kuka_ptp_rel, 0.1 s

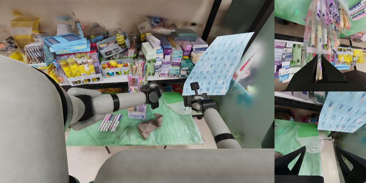R joints 6 15 1 -98 1 40 1, 590 -290 169, 74 -15 -65, 0 -98 22, 89. L joints -40 15 -72 -82 -97 14 -77, 595 33 253, 68 36 -64, -47 88 0, 11. Torso joints 560. Base. Camera 62 61 781, 70 2 -71, 0 -100 -2

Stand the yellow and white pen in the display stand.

R: GRIP(89.4)
L: PTP_REL {A1 0.87, A2 -0.75, A3 0.00, A4 1.77, A5 -0.65, A6 0.26, A7 1.10}
L: GRIP(5.9)
